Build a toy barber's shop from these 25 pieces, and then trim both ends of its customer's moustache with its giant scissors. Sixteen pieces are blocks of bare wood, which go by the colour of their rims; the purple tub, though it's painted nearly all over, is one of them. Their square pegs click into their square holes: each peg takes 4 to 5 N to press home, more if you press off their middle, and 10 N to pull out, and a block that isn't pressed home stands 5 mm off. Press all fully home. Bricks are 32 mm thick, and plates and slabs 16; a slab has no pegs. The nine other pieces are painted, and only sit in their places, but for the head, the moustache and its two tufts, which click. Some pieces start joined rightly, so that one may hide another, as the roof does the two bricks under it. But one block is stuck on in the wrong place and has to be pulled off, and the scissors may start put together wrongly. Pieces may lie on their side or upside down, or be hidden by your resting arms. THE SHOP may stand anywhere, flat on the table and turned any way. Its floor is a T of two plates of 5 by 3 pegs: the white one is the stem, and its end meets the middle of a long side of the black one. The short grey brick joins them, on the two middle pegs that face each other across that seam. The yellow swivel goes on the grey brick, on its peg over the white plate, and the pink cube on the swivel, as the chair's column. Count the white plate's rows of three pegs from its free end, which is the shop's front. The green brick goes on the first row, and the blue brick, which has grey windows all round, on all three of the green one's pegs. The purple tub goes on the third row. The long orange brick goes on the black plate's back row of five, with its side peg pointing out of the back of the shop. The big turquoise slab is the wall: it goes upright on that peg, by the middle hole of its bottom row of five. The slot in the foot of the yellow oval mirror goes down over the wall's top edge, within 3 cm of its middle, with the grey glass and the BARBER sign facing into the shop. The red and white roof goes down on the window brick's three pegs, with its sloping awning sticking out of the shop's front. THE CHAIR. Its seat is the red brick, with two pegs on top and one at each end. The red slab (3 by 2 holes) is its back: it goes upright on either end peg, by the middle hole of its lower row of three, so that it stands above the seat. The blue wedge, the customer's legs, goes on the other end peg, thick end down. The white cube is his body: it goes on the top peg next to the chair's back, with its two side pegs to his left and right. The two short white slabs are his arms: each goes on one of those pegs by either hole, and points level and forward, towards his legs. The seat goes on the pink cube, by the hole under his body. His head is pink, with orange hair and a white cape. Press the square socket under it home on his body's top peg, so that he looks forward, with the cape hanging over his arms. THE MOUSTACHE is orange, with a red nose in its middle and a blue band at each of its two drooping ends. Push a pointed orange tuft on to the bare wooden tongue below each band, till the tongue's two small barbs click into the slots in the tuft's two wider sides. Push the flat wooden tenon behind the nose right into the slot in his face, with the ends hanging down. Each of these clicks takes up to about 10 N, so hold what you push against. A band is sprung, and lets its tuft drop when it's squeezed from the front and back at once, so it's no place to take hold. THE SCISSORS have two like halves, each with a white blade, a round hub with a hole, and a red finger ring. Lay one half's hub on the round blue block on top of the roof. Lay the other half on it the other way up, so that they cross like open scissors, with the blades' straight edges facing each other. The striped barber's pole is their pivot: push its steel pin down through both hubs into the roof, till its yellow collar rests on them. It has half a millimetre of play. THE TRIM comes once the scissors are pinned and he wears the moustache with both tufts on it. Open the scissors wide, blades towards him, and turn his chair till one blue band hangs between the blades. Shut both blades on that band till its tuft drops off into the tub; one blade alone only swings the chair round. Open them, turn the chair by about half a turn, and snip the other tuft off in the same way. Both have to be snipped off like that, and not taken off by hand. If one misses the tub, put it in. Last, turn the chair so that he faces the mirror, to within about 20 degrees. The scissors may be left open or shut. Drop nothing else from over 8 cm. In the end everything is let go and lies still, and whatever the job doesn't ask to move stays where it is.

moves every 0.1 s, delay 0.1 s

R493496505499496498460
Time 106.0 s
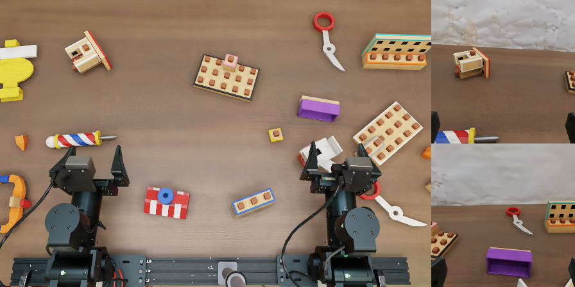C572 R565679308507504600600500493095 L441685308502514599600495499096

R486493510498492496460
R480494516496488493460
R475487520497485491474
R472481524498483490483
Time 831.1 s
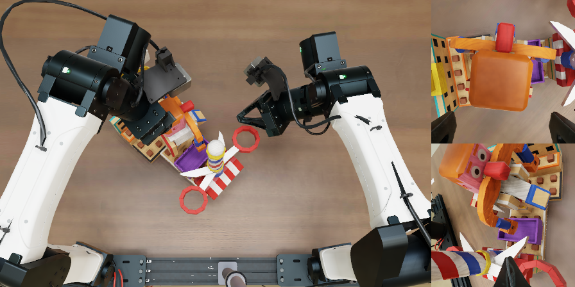C572 R514670318423563504548554569000 L475661315524595519565499424071

R525517486491494475500 L496499477492474489500
R526516486491495475500 L496500477492474489500
R522516486491495478500 L496501477492474489500
R518516485491496480500 L497501476491474489500
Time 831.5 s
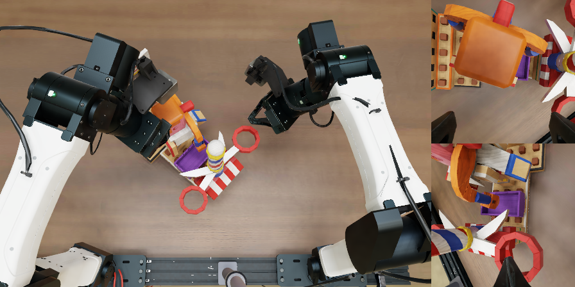C572 R520673317438578498556547569000 L474661309528594519580488441071

R510519486493497485500 L498502477491474489500
R503522487494498490500 L498503477491473489500
R501517490496499493500 L500505476490474489500
R502514492496500495500 L503505476490476489500
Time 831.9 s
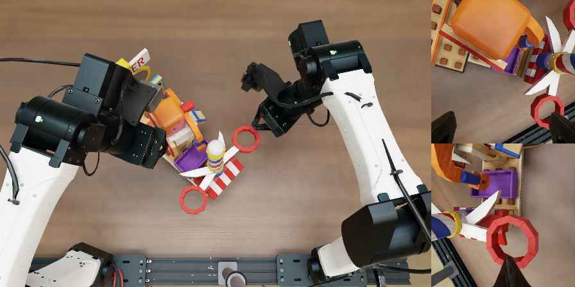C572 R522676315447585492558543569000 L473661302532593520590477462071

R503509495497501496500 L506506478490476489500
R503508495497501497500 L509508480489476489500
R503507495497501497500 L513510482489476489500
R503507495497501497500 L515511483488475489500
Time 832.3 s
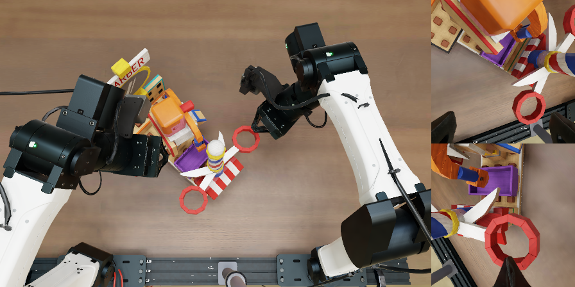C572 R522677315448585492559542569000 L473663296536591519593466485071

R503507495497501497500 L516512484488475489500
R503507494497501497500 L516512485488474489500
R503507495497501497500 L516512485487474490500
R502506495497501498500 L515513485487474490500
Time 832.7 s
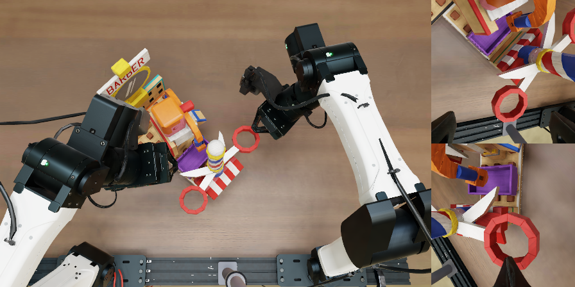C572 R522678315449585491559542569000 L477666292540590518591459506071

R502505496 L514513485486474491500
R502505496 L512514484485474491500
R502505496 L511513483485475491500
R501504496 L511514483485475492500
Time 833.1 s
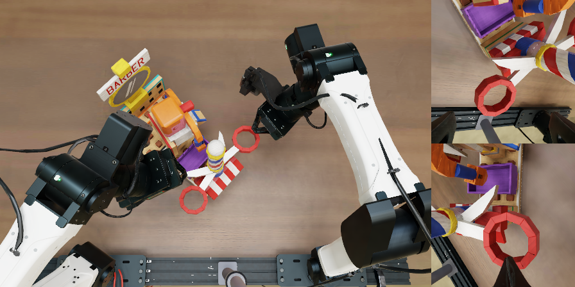C572 R522678314449586491559542569000 L481670287543589516583454531071

R502504496 L510513483486476493500
R501504497 L509513485486477493500
R501503497 L507514489488480495500
R501503497 L505514492490483496500
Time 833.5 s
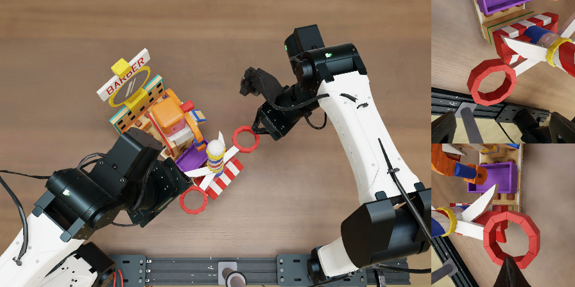C572 R522678314449586491559543568000 L485674282547587513570455555071

R501503497 L505512494493487497500
R501503497 L504511497495490498500
R501503497 L504510498498493499500
R501503497 L503511499499496500500
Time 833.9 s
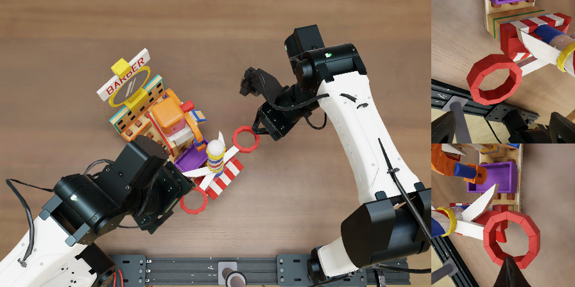C572 R522679314449586490560543568000 L487677280548587512563457565071

R501503497 L503512499499497500500
R501502498 L502511500
L501509500
L500507499
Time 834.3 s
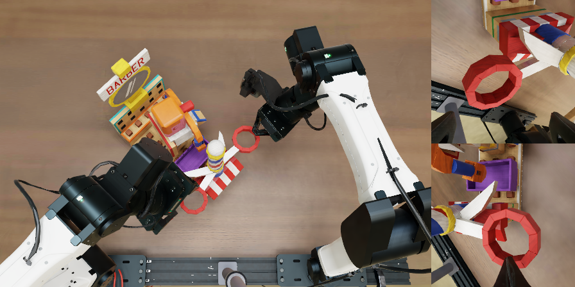C572 R523679314450586490560543567000 L488679280549586512561456566071

L499507499
L498507498
L497508497499498502500
L497508497498498503500
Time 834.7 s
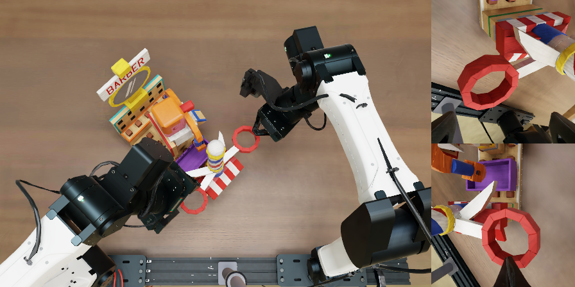C572 R523679314450586490560543567000 L489679281550586513560455566071

L497508497498499503500
L497507497499499502500
L497507497
L497506497
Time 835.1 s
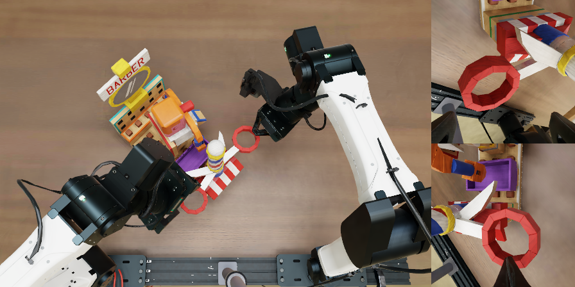C572 R523679314450586490560543567000 L489679281550586512560455566071

L497506497
L497506497
L497506497
L498503498499499501460
L500499499500500500460
L501497500500500499460
L501497500500500499467
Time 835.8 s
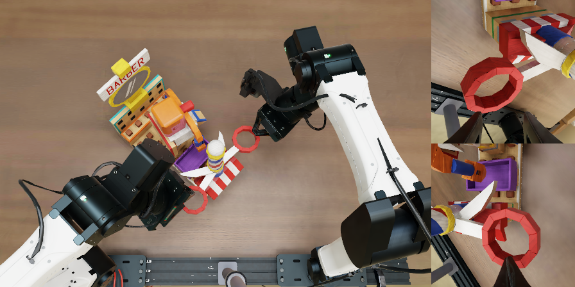C572 R523679314450586490560543567000 L489680281549586512560456567028

L501497500500500500476
L501497501
R497505499 L502504500
R494511498 L503511500500499501500
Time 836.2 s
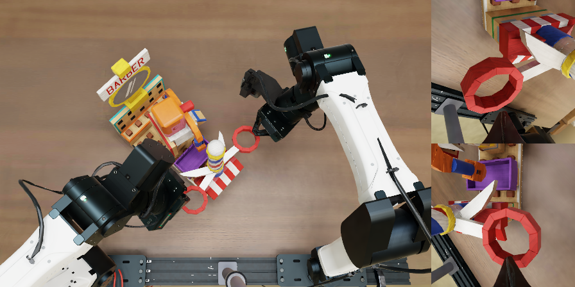C572 R523679313450586489560543567000 L489680281549586512560456567000

R491516497 L506518500
R490516500 L506520500
R492510503504500501500 L505515502499498501500
R493507505504500501500 L506511504
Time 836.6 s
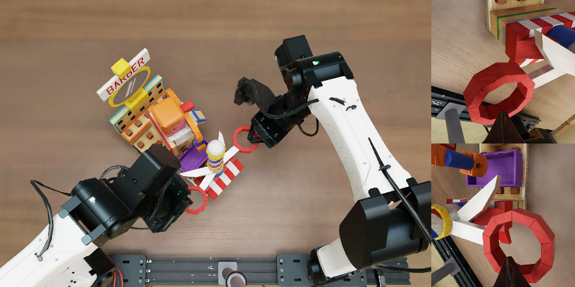C572 R521684311451586486560545566000 L490684280549587511561457566000

R495506505504501501500 L506510504
R495506505504501501500 L506511503
R495507504504501501500 L505511502
R496503504504500501500 L503508502
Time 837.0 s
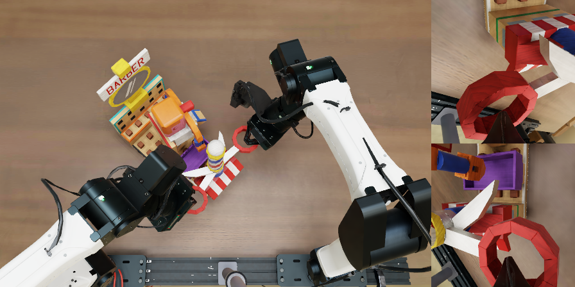C572 R519687311451586486560545566000 L492688281549587511561457567000

R496503504504500501500 L503508502
R496503504504500501500 L504508502
R496504503503500501500 L503509501
R497502503503500501500 L502507501
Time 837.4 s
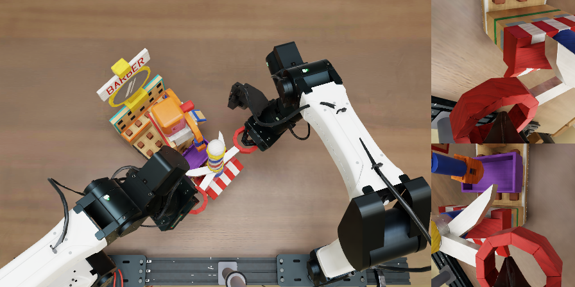C572 R518689311451586487560544567000 L493690281549586512560457567000

R498500504503500501500 L501504501
R499499503503500501500 L500503500
R499499503503500501500 L500503500
R499499503503500501500 L499503500
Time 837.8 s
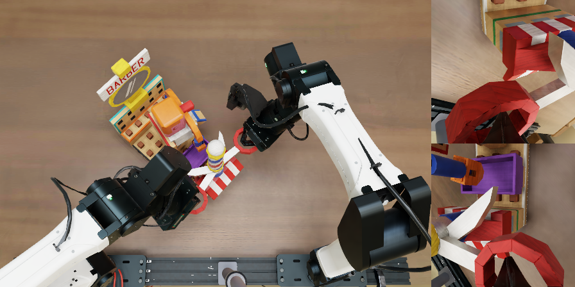C572 R517689311451586487560544567000 L494690281549586512560457567000

R499499503 L499503500
R499499503 L499503499
R500499502 L499503500
R500499502 L499503500
R500498501 L499503499
R500497501 L499503499
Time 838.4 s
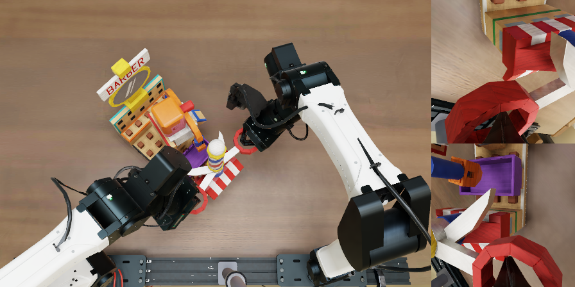C572 R517690311451586488560544567000 L494690281549586512560457567000

R500497501 L499503500
R500497501 L499503500
R509497493503501501500 L507500499500499501500
R517496485504501501500 L514496498501498500500
R518495481504501501500 L516496498
R514494484504500501500 L514494501502497499500
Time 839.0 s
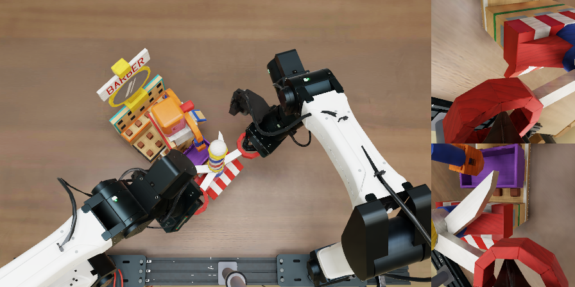C572 R519690308451586488560544567000 L496691280548587511561457567000

R507496485 L512494503501497499500
R503499483501498500500 L512494502
R502499483 L513493502
R502498483 L513493502
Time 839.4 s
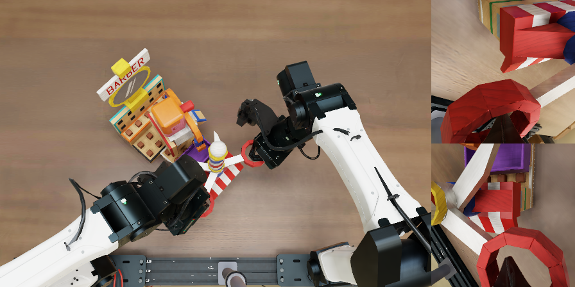C572 R522689303450586490561543567000 L498691279547587512561458567000

R501498483 L513493502
R501499484 L513493502
R500499486 L512493503
R499499487 L512494503
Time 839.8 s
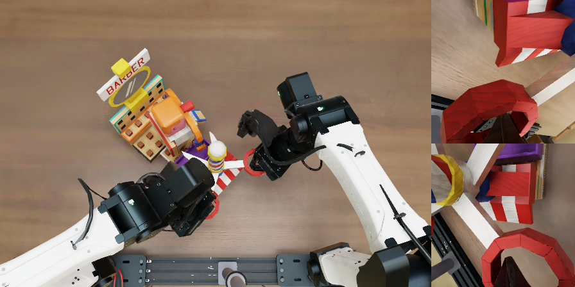C572 R522689297450586490559543568000 L501691278547587512561458567000

R499499488 L512494503
R499499489 L512494503
R498499490 L511493503
R497499491 L510493503
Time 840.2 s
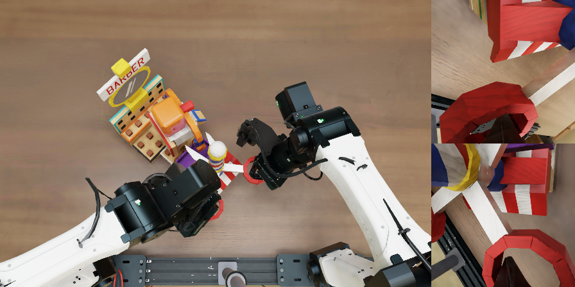C572 R522689293450586489559543568000 L503691278547587512561458567000

R497499492 L510493503
R498499493 L509493503
R498500494 L509493503
R498500494 L509493503
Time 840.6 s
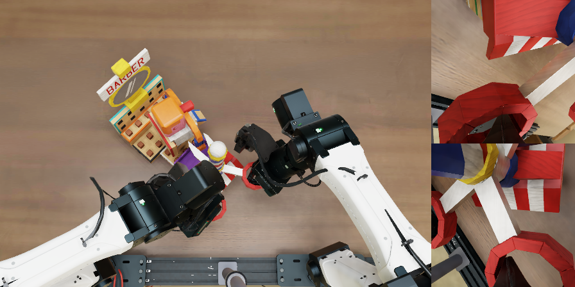C572 R520689290450586490559542569000 L505691278547587512561458568000

R499500495 L509494504
R499499497 L508494503
R500499498 L507494503
L507493503
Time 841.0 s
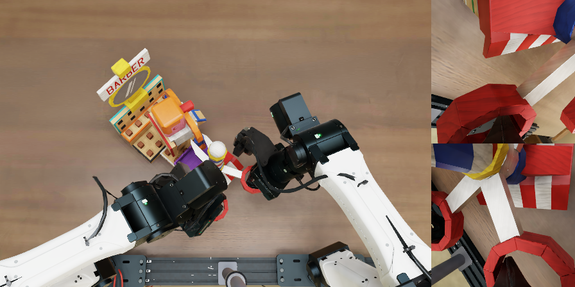C572 R520689288450586490559542568000 L505691278547587512560458568000

R498499496499500501500 L510490506503500496500
R497498495498500502500 L513487508504500494500
R495498493497499503500 L516485510505500492500
R494497492496499504500 L518483511506499491500
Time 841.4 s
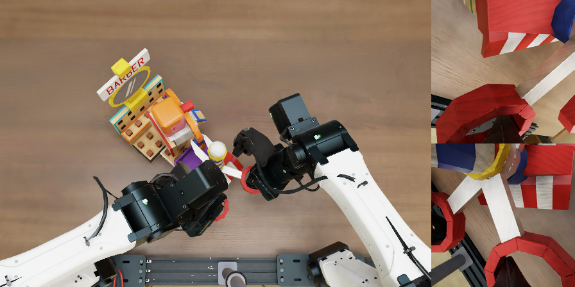C572 R519689288450586490560542568000 L506691279548587513560457567000

R493496490496499505500 L518482511506499491500
R492495489495498505500 L518482511506499491500
R492495489495498506500 L517482511506500491500
R492494489494498506500 L518482511506500490500
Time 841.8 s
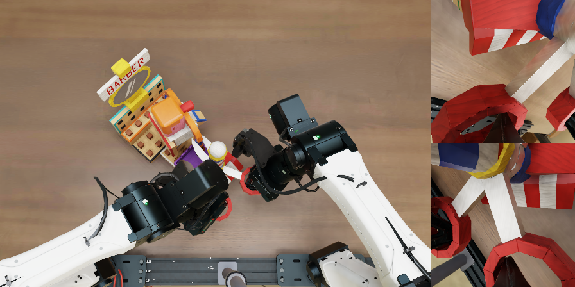C572 R519689287450586489559543568000 L507690280550586515559454567000

R492495489494498506500 L517483510505500491500
R492495489494498506500 L516485510505500491500
R492495489494498506500 L516484510505500491500
R492495489494498506500 L516484510505500491500
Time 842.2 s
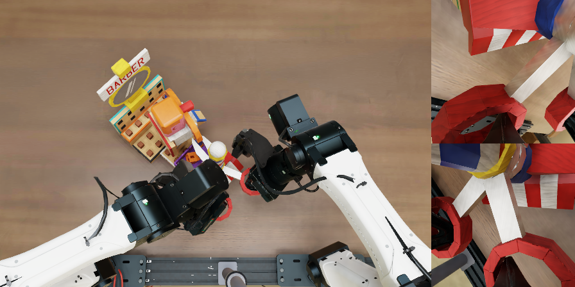C572 R519689287450586489559543568000 L507690280550586515559454567000

R494496492496499505500 L512489506503500493500
R496497494497499504500 L508493504502500495500
R497497496497500503500 L505496502501500497500
R497497496497500503500 L505496502
R498498497498500502500 L503498501500500498500
R499498498 L501500499499500499500
R500499499499500501500 L499502498499500500500
R501499501500500500500 L497504497498500502500
R501500502 L495505496498500503500
R502500503501501500500 L494506495497500503500
R502500503 L495505495497500503500
R502500503 L496505496498500502500
R502500503 L496504497
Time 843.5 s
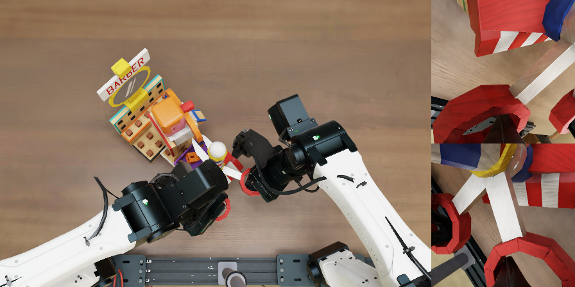C572 R519689287450586488559543568000 L506690279548586514560456567000

R502500503 L497504497
R501500502 L497503497
R501500502 L498503497
R501500502 L498503497
R501500502 L498503497
R501500502 L498503497
L498503497
L498503497
L498502498
L499501498
hold
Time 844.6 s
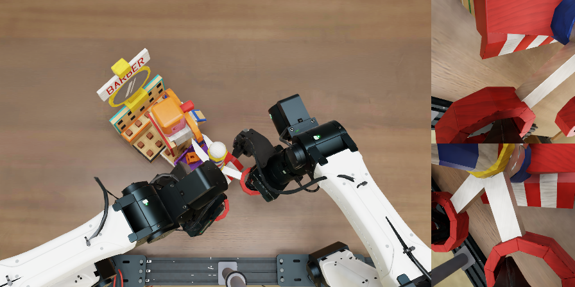C572 R519689287450586489560544568000 L506691279547587513560457567000

hold
R508498513500500499500 L486502495497500502500
R516497525499500498500 L473503491495501503500
R515496528 L473502492496501503500
R509497524 L478501495497501502500
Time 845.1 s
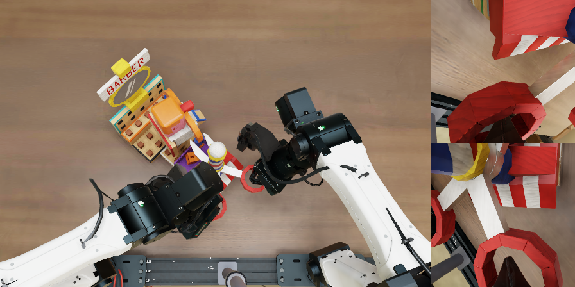C572 R522689292450586489561544566000 L503691277547587511560459568000

R504498517 L485504496498502503500
R502498516 L487505498498501503500
R501498518 L488504498498501503500
R500498518 L488504499
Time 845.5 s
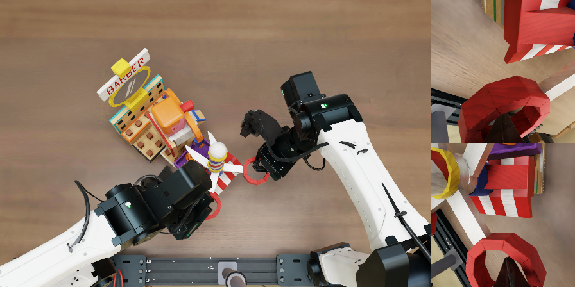C572 R523689297451586488560544567000 L500691277547587510561459568000

R499499517 L488504499
R499499516 L488505499
R498499515500501499500 L488504499
R498499515499502499500 L488504499
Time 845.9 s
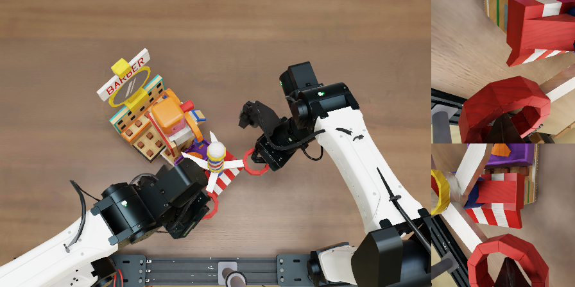C572 R523689302451586488560544567000 L498691277547588510561460568000

R496499513499501499500 L489504499
R493499511499500498500 L490504499
R492499514502500499500 L490504499
R492499519505501500500 L490504499
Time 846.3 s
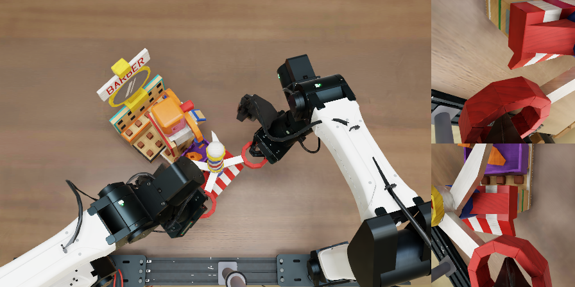C572 R522688305451586488559544567000 L497691278547588510561460568000

R493500517505501500500 L491504498
R494500515504501500500 L492504498
R495500512 L492504498
R496499510 L492504498
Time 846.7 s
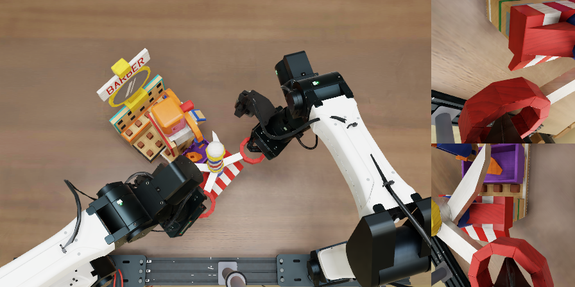C572 R521688308450586490559542569000 L497691278547588510561459568000

R501500503 L502499503502500500500
R506501496 L512494508505499498500
R508497494500501499500 L506493504503499499500
R507491492499501498500 L499492500500500500500
